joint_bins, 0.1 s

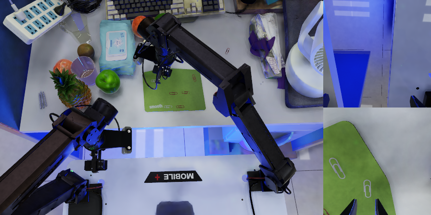R joints 40 146 139 -82 0 -30, 383 6 36, -1 -1 -100, 94 -35 -1, 20. L joints -36 63 43 -70 -1 56, 125 217 76, 0 1 -100, -100 3 0, 86. Camera -31 36 871, 32 -1 -95, -6 -100 -1

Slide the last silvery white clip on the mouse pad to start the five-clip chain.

128 128 120 135 128 126 59 128 128 128 128 128 128 254
